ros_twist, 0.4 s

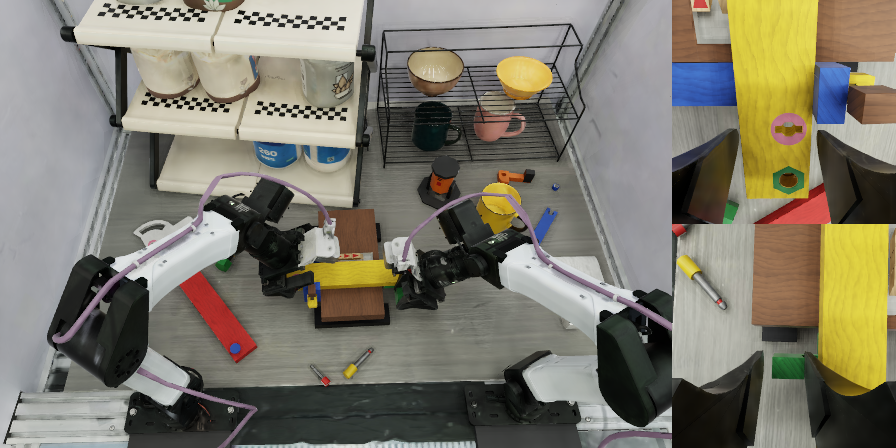R 184 -95 92, -3 78 -62, 100 5 1, 32. L 232 109 85, 2 -50 -87, -100 -2 -1, 64. Camera -193 21 953, 53 0 -85, -2 -100 -1

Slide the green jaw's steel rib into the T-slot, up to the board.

right_twist: {linear: {x: 0.003, y: -0.002, z: 0.000}, angular: {x: 0.00, y: 0.00, z: 0.00}}
right_gripper: {position: 0.032}
left_twist: {linear: {x: 0.004, y: 0.001, z: 0.030}, angular: {x: -0.01, y: 0.00, z: -0.02}}
left_gripper: {position: 0.064}
